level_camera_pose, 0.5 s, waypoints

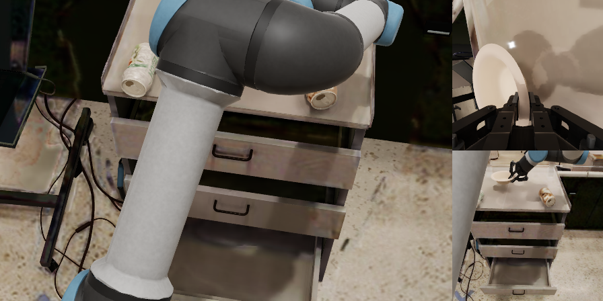R 19 926 1058, -65 72 26, 66 70 -28, 12. Camera 1764, 0 80 60, 100 0 0
R505731514435572526566570472012

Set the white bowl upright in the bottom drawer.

R504719511435572526566570473012
